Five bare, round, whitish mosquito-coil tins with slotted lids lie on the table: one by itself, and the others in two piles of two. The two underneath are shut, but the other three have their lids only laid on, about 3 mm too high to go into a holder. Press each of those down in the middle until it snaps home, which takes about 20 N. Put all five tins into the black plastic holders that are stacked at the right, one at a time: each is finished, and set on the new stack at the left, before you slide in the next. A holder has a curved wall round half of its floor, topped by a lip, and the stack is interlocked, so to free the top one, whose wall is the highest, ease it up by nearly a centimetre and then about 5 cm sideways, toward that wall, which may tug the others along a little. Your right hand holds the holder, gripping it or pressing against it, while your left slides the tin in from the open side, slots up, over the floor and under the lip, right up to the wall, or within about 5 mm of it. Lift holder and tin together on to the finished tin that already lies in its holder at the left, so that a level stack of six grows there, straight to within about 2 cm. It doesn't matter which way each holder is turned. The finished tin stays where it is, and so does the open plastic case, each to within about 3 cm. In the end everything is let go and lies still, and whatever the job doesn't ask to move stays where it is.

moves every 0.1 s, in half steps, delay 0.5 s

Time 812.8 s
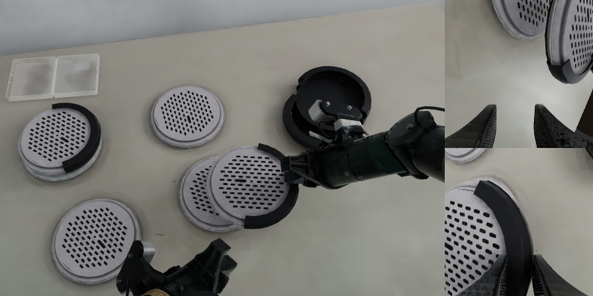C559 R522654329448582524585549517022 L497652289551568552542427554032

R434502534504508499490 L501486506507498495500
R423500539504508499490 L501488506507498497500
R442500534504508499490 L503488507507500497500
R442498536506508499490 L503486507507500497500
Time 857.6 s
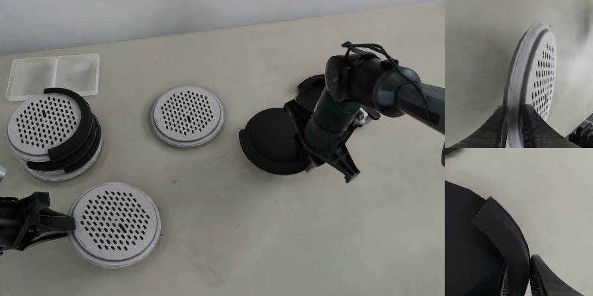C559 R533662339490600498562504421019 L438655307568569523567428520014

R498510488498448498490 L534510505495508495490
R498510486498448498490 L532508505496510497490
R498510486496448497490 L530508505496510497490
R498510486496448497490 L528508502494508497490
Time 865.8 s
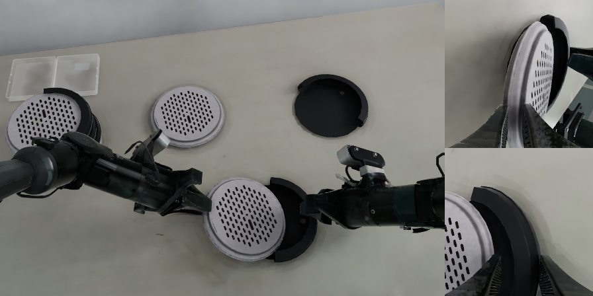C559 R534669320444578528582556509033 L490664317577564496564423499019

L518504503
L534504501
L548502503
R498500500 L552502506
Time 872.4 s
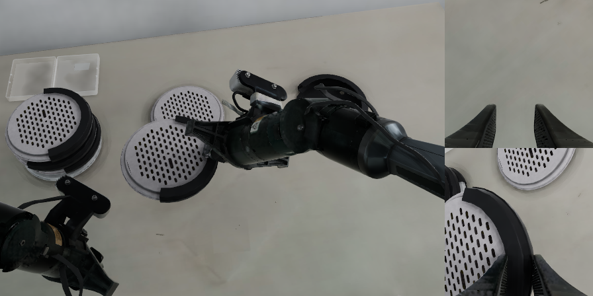C559 R489641334450580532584554497022 L445655291508599514584500446033

R423492529506506503490
R410492531505506505490
R430494522505504505490
R430496522506504503490
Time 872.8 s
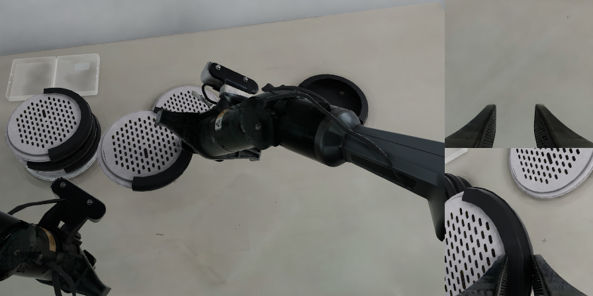C559 R480641338452581535585553494022 L443654291506599516583504444033

R421496524504504503490
R411494527504504503490
R407494526505504505490
R405494526505504505490
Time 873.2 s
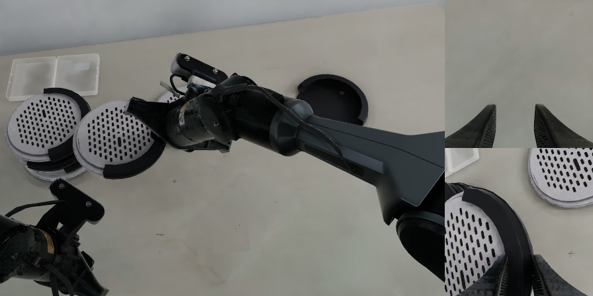C559 R469641342454581537584553491022 L442655291505598517583505444033

R422494520505504505490
R424494519504504503490
R420494520504504503490
R420492520506502503490
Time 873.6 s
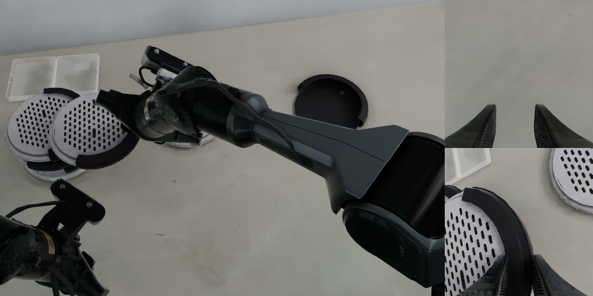C559 R457642346456581538585552488022 L443655291505598517583505444033

R427494517505502505490
R441506513505500505490
R454516509
R467522505
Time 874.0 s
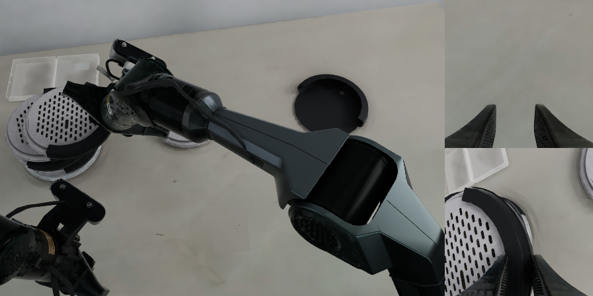C559 R444642351458581540584551484022 L443655291505598517583505444033

R475520502
R480508501505498505490
R482506499505498505490
R482504499505498505514
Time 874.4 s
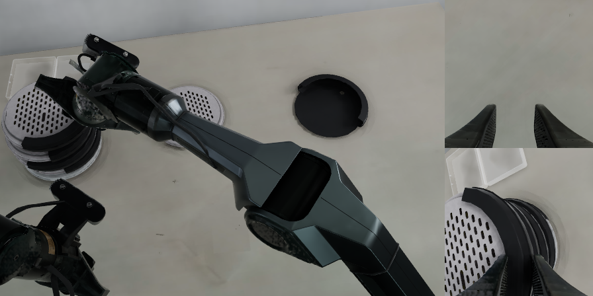C559 R437645353459581541584551483022 L443655291505598517583505444033

R482504499504498503514
R484504498504496503511
R486506496504496503500
R488508496
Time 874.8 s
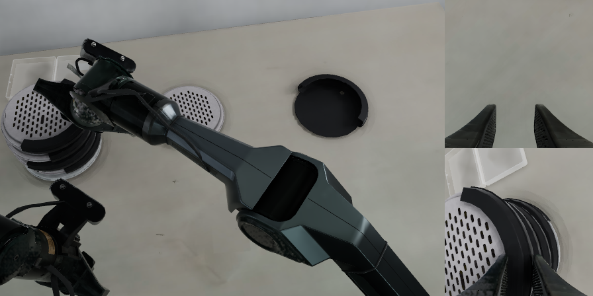C559 R436646354459581542584551483022 L443655291505598517583505444033

R492506497
R501494492
R510486489
R512480490
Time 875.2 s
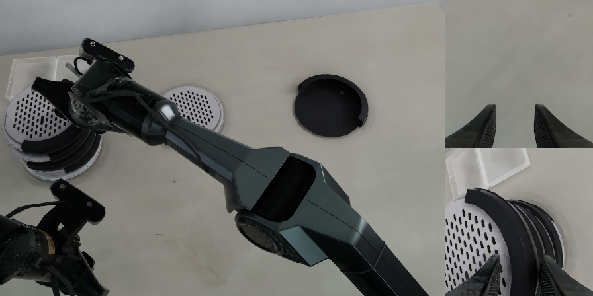C559 R435646354458580542583553483034 L443655291505598517583505444033

R511472492
R509470493
R509472493
R509474491
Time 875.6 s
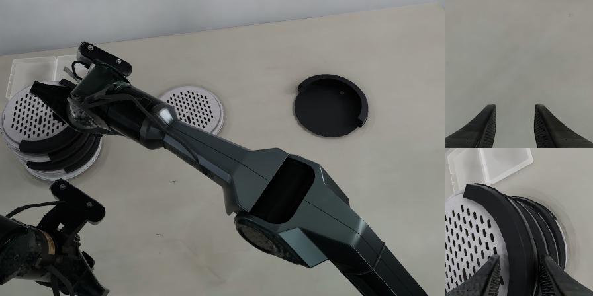C559 R435647353457580542584553484034 L443655291505598517583505444033

R509474491
R509476493
R507480497
R504484501
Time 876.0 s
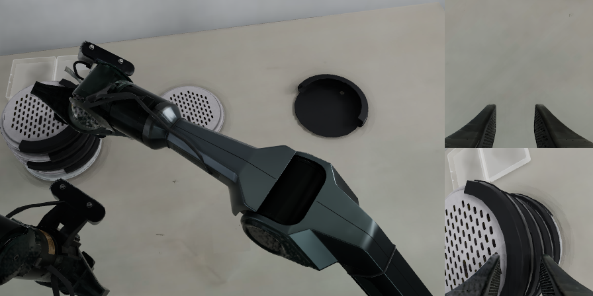C559 R436644351457580542584552485034 L443655291505598517583505444033

R502488500
R502488500
R502488500
R502488500
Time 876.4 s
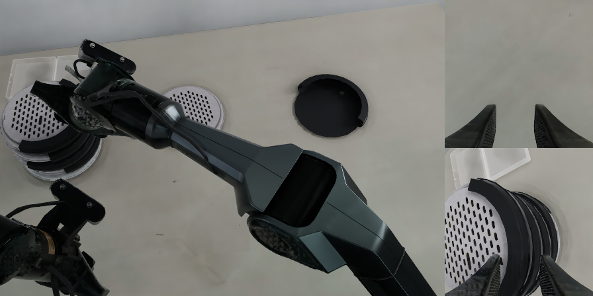C559 R437642350457580542584552485034 L443655291505598517583505444033

R502490500
R502492500
hold
hold
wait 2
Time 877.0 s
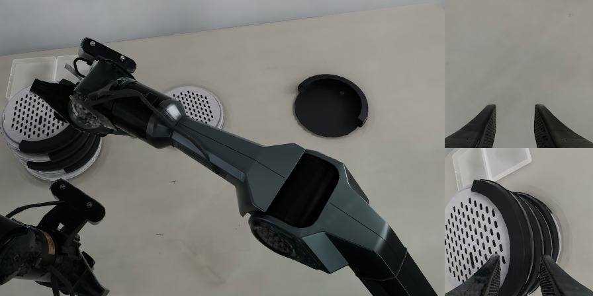C559 R437641350457580542583553485034 L443655291505598517583505444033

R523508520501498494500 L498506516503506509500
R546512542504496488500 L495512532503510517500
R541510537504496488500 L497510530504510515500
R552510546504494488500 L499512532504510513500
R557512547502494486500 L501514533504510513500
R567516553502492484500 L500516538504512515500
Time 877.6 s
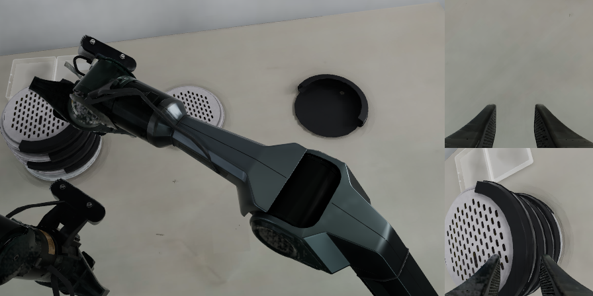C559 R438641351457580542584552486034 L442655292504598518582507443033

R554512543500494488500 L501512531502510512500
R557512539500492488500 L503510533504510513500
R561514538500492488500 L505512535504510513500
R570516543500490486500 L504514539506512515500
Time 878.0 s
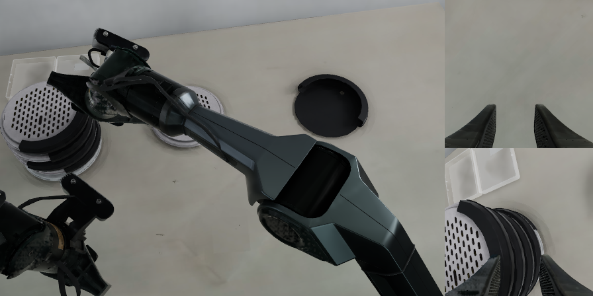C559 R445642357461581543587547489034 L442656296498598520578514438033

R555514535500494490500 L503512533504510511500
R557512535500492490500 L507512533504510511500
R564512534500492490500 L510512538504512511500
R571514537498490488500 L512514542506514513500
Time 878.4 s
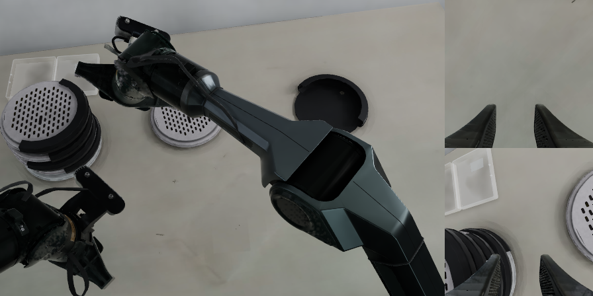C559 R455644364466584543591541493034 L442658301492597522572521434033

R558510531498492490500 L509510534506510511500
R560510530498492490500 L511510536507510509500
R566514528498490490500 L514510539507512509500
R574516532498490490500 L517512545508514511500
